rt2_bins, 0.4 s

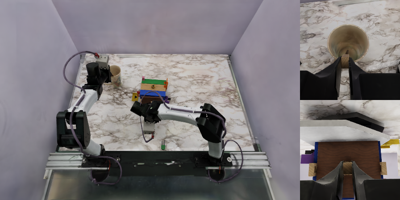R 282 27 93, 50 -3 -87, 6 100 0, 14. L 463 279 175, 91 -17 -38, -17 -98 3, 12. Camera -162 46 951, 50 -1 -87, -1 -100 1

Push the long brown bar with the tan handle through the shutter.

0 127 128 128 128 128 128 255 127 129 138 128 130 128 255
